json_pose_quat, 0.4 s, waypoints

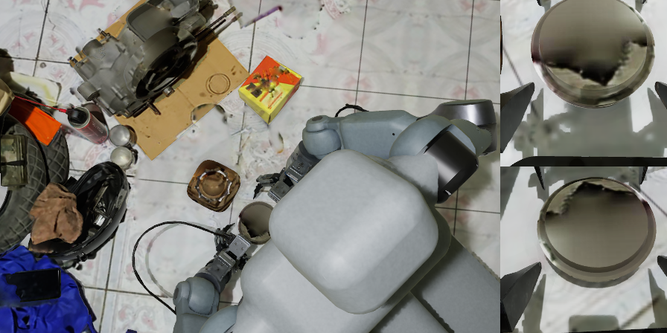R 157 -28 23, -9 67 -74, 99 14 1, 100. L 144 55 23, 9 -66 -74, -99 -14 0, 100. Camera 78 116 1739, 12 -11 -99, -69 -72 0
{"right": {"position": [0.157, -0.028, 0.023], "rotation": [0.270, -0.610, -0.705, -0.240], "gripper": 0.100}, "left": {"position": [0.144, 0.055, 0.023], "rotation": [0.235, 0.704, -0.613, 0.272], "gripper": 0.100}}

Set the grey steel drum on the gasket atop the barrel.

{"right": {"position": [0.156, -0.019, 0.011], "rotation": [0.269, -0.611, -0.706, -0.239], "gripper": 0.094}, "left": {"position": [0.146, 0.045, 0.011], "rotation": [0.234, 0.704, -0.613, 0.271], "gripper": 0.094}}
